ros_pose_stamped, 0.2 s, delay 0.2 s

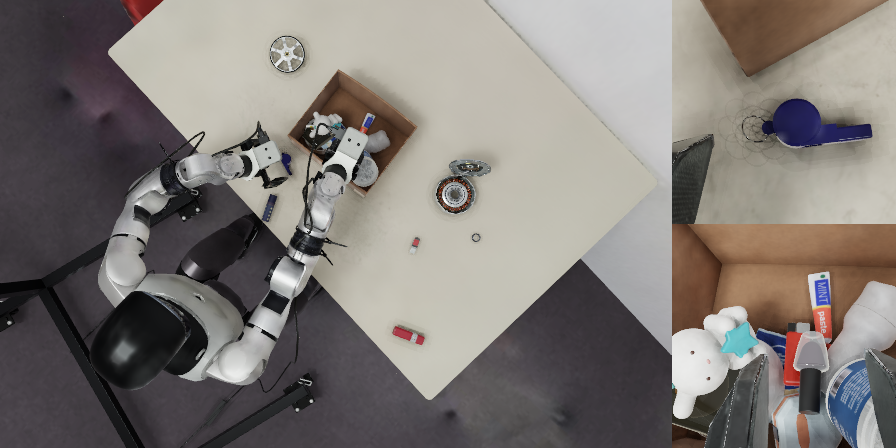R 493 -41 131, 77 19 -61, 16 -98 -10, 44. L 372 80 57, 53 -35 -77, -54 -84 1, 82. Camera 295 -150 1186, 4 3 -100, 60 -80 0
right_pose: {position: {x: 0.4933, y: -0.0408, z: 0.1315}, orientation: {x: -0.896, y: -0.052, z: -0.434, w: 0.079}}
right_gripper: {position: 0.0436}
left_pose: {position: {x: 0.3722, y: 0.0798, z: 0.0569}, orientation: {x: 0.904, y: -0.263, z: 0.323, w: 0.099}}
left_gripper: {position: 0.0821}

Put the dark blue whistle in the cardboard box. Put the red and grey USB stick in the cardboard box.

right_pose: {position: {x: 0.4927, y: -0.0951, z: 0.1605}, orientation: {x: -0.890, y: -0.083, z: -0.438, w: 0.093}}
right_gripper: {position: 0.0442}
left_pose: {position: {x: 0.3732, y: 0.0791, z: 0.0478}, orientation: {x: 0.905, y: -0.262, z: 0.321, w: 0.096}}
left_gripper: {position: 0.0820}
